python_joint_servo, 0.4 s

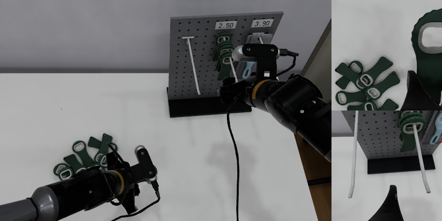R joints 30 83 -75 -23 46 40, 383 -158 346, 67 8 -74, 3 -100 -7, 68. L joints -48 84 -39 23 27 3, 231 103 159, 36 -19 -91, -88 -40 -26, 30. Camera 7 23 844, 53 -1 -84, -1 -100 1
right.servo_j([0.527, 1.456, -1.303, -0.401, 0.803, 0.696])
right.gripper.move(0.068)
left.servo_j([-0.837, 1.469, -0.679, 0.394, 0.475, 0.047])
left.gripper.move(0.030)

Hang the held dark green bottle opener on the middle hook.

right.servo_j([0.601, 1.476, -1.262, 0.062, 0.948, 1.224])
left.servo_j([-0.860, 1.448, -0.702, 0.401, 0.475, 0.032])
left.gripper.move(0.017)
